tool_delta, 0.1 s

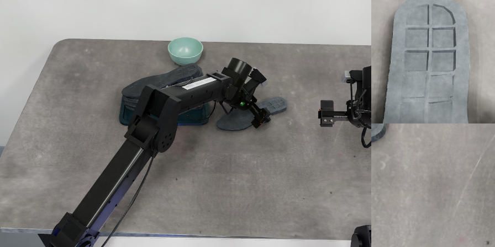R 386 661 640, 2 77 64, 100 1 -4, 87. L 222 808 812, 63 71 30, 43 0 -90, 86. Camera 822, 0 73 68, 100 0 0

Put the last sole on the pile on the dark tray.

R500500500500500500501 L500500500500500500501
